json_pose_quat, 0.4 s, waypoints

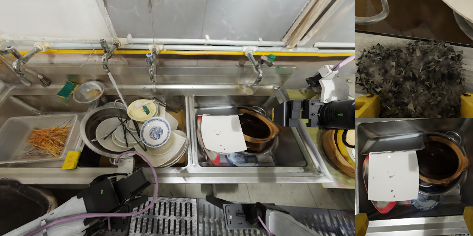R 282 -332 305, 49 0 -87, 0 -100 0, 94. L 124 191 30, 27 12 -95, 16 -98 -8, 63. Camera 106 0 618, 47 0 -88, 0 -100 0
{"right": {"position": [0.282, -0.332, 0.305], "rotation": [0.002, -0.968, -0.001, -0.252], "gripper": 0.094}, "left": {"position": [0.124, 0.191, 0.030], "rotation": [0.050, -0.986, -0.073, -0.143], "gripper": 0.063}}

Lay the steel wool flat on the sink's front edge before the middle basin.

{"right": {"position": [0.293, -0.294, 0.278], "rotation": [0.055, -0.973, -0.007, -0.223], "gripper": 0.082}, "left": {"position": [0.123, 0.191, 0.030], "rotation": [0.044, -0.987, -0.075, -0.136], "gripper": 0.085}}
